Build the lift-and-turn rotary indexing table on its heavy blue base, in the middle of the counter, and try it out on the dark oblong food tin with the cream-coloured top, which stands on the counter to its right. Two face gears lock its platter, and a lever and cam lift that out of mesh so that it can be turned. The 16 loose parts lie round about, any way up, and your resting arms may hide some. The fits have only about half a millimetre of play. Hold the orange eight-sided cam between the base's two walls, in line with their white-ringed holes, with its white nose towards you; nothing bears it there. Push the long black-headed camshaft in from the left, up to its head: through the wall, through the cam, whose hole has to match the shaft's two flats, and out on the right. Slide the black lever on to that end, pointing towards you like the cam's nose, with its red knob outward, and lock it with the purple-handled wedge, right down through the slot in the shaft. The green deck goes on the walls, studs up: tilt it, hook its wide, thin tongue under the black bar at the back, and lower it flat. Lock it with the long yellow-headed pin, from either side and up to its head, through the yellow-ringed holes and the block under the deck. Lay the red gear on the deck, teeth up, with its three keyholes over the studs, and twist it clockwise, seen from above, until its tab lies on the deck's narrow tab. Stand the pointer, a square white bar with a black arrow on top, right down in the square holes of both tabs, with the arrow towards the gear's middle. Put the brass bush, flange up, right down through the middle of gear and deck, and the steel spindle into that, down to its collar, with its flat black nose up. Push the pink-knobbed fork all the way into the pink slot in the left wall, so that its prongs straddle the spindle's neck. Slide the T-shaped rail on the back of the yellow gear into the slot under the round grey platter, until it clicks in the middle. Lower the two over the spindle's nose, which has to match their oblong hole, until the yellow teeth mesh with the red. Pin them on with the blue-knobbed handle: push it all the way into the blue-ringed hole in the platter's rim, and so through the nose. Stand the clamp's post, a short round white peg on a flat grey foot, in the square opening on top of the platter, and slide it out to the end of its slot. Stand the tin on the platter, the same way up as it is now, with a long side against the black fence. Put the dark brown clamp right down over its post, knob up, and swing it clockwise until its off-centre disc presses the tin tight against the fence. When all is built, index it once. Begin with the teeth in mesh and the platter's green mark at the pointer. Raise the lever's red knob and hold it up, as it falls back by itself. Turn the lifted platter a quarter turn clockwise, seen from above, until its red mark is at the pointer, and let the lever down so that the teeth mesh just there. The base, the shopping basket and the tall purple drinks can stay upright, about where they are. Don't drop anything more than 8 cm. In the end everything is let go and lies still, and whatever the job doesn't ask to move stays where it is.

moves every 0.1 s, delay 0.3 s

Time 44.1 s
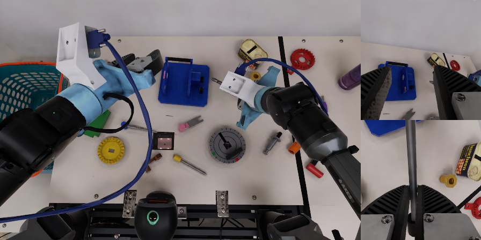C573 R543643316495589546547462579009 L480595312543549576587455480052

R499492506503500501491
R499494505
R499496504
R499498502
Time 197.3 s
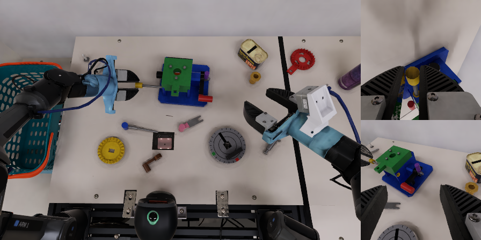C573 R548623306446543572584521551068 L463657326556575536513449585018

L513491504501498496490
L514489505501498496490
L513489506501498496490
L513491505500498496490
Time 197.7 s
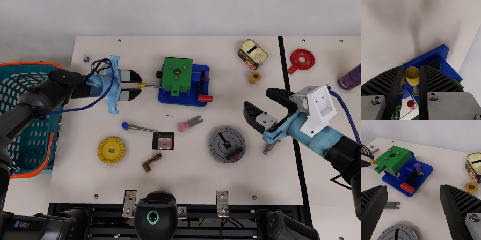C573 R548623306446543572584521551068 L466657326556575536513449585018

L513494505500498496490
L514495505499498496490
L513496505499498496490
L514497504499498497490
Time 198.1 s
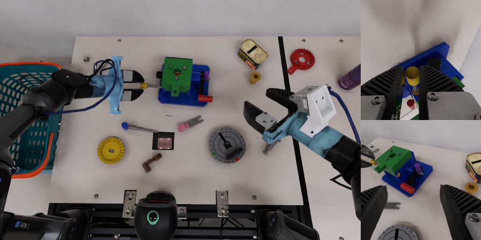C573 R548623306446543572584521551068 L467657326556575536514448585018

L515497504500499498490
L514497503
L514497503
L514497503
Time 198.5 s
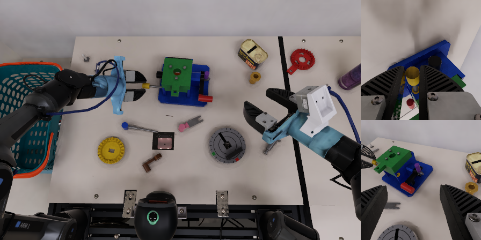C573 R548623306446543572584521551068 L469657326556575536514449585018

L514497503
L515497503
L516497503
L515497503
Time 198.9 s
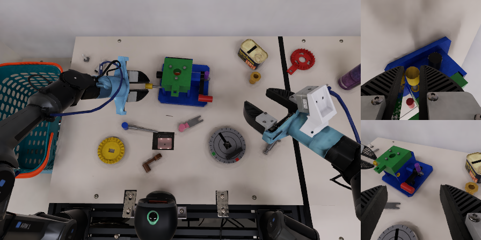C573 R548623306446543572584521551068 L471657326556575536514448585018

L515497503
L515497503
L515497503
L515496503
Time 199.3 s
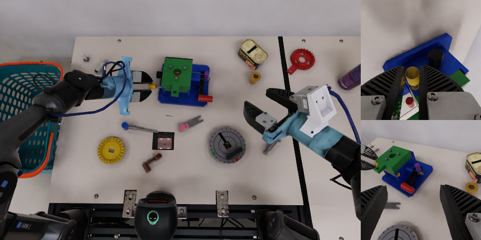C573 R548623306446543572584521551068 L474657325556575536514448585018

L515496503
L516497503
L516497503
L516496503
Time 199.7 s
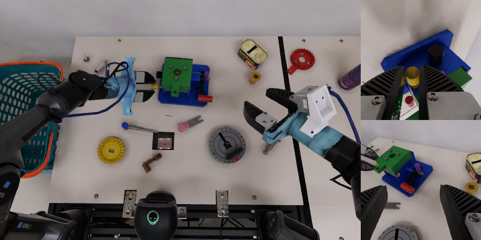C573 R548623306446543572584521551068 L476657325556575536514448585018

L516496503
L517496502
L517496502
L518496502
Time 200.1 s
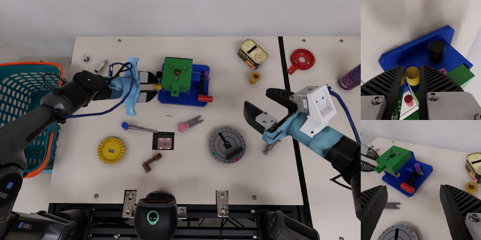C573 R548623306446543572584521551068 L479657325556575536514449585018

L500500500500500500490
hold
hold
hold
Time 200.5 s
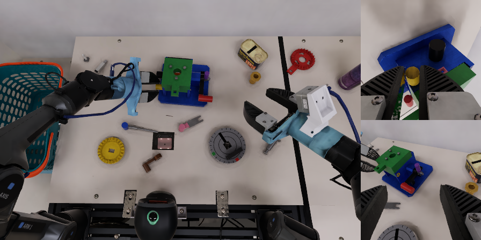C573 R548623306446543572584521551068 L480657325555575536514449585018

L505501501
L507501502
L507501502
L510501502
L512501501
L515501501
L500500500
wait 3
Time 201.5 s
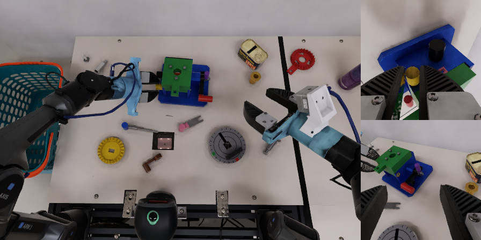C573 R548623306446543572584521551068 L480657325555575537514449585018

hold
L499503499498500500490
L497505498497500499490
L495507498497499499490
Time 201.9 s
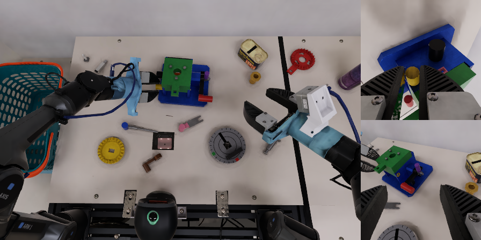C573 R548623306446543572584521551068 L480657325555575537514448585018

L495507498497499499490
L496504500
L497501501499499499490
L498501501
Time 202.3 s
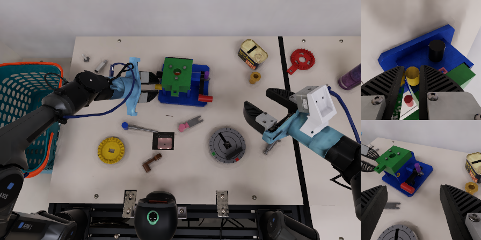C573 R548623306446543572584521551068 L479657325555575537514448585018

L498501501
L498501501
L498502501
L498502501
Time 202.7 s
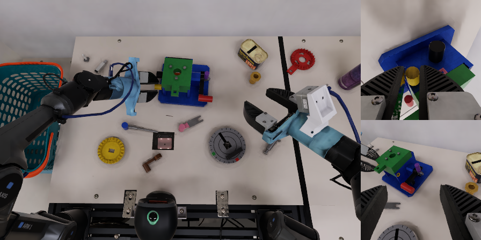C573 R548623306446543572584521551068 L479657325556575537514448585018

L498501501
L499501501
hold
hold
hold
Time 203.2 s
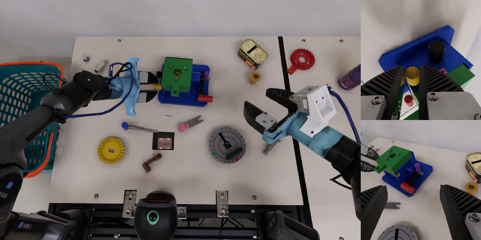C573 R548623306446543572584521551068 L478657325556575536514448585018

L503502502
L506502503500499501490
L506502503
L507502502
L509502502
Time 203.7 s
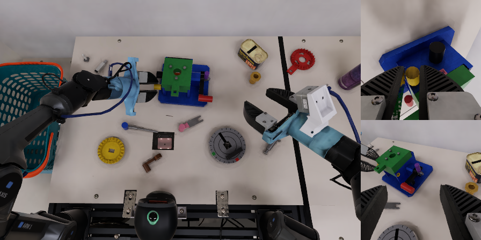C573 R548623306446543572584521551068 L478657325556575536513449585018

L511502502
L512502502
L513502502
L514502502
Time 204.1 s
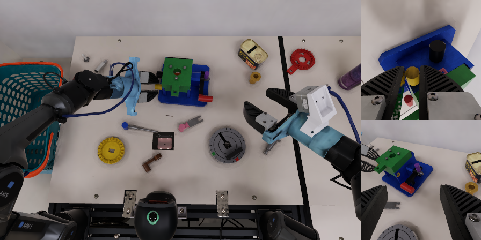C573 R548623306446543572584521551068 L479657325556575536513450585018

L500500500500500500490
hold
hold
L502501499
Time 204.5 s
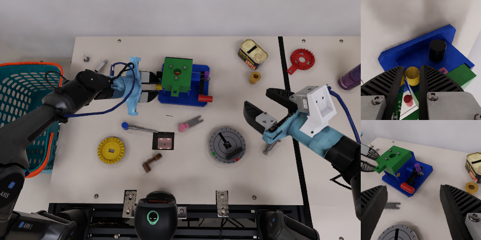C573 R548623306446543572584521551068 L480657325555575536513450586018

L500500500
L496500501501499499490
L494500502502499499490
L494500502
L495501501
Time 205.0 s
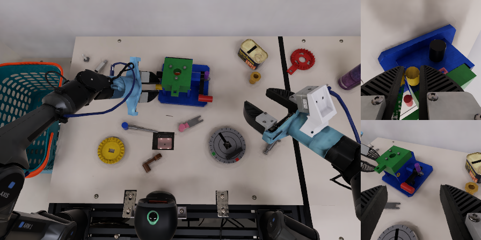C573 R548623306446543572584521551068 L480657325555575536513450586018

L497502500500500501490
L497502501
L497501501
L497501501
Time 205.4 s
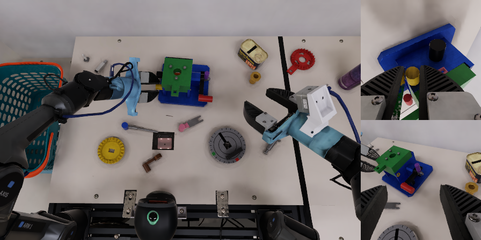C573 R548623306446543572584521551068 L480657325557574536512449585018

L497501501
L497501501
L497501501
L497501501
L497501501
L498501501
L498501500
